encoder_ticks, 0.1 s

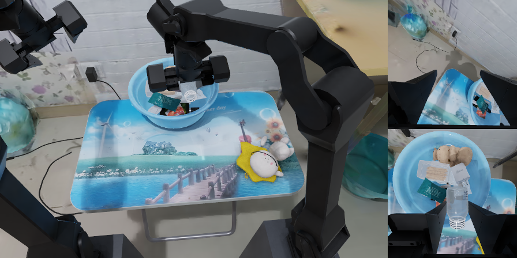R joints 34 110 95 -57 11 27, 379 -11 140, 36 2 -93, 10 -99 2, 36. L joints 8 97 95 -54 0 -27, 430 294 236, 55 9 -83, 51 -82 25, 86. Camera -97 9 578, 61 -4 -79, -8 -100 -1
2437,3301,3132,1401,2171,2351,36,2144,3154,3132,1434,2043,1737,86

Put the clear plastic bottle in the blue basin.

2452,3315,3145,1407,2206,2441,30,2144,3154,3132,1434,2043,1737,86
